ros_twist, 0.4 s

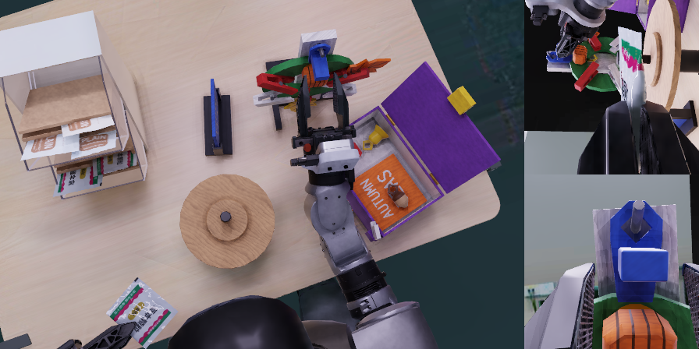R 322 -189 217, 88 -23 42, -22 -97 -7, 33. L 112 148 146, 27 -96 -6, -7 4 -100, 2. Camera 93 -26 968, 19 -7 -98, -34 -94 0

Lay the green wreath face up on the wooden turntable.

right_twist: {linear: {x: 0.021, y: -0.005, z: 0.009}, angular: {x: 0.01, y: 0.01, z: 0.00}}
right_gripper: {position: 0.032}
left_twist: {linear: {x: 0.000, y: 0.000, z: 0.000}, angular: {x: 0.00, y: 0.00, z: 0.00}}
left_gripper: {position: 0.000}
